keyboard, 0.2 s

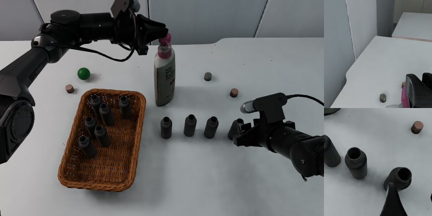R 214 579 325, -19 71 67, 96 0 27, 41. L -4 421 500, 90 28 33, 34 0 -94, 9. Camera 696, -1 84 55, 100 1 0

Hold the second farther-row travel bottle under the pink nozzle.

R> a4 f18 w13 x1 L> x1
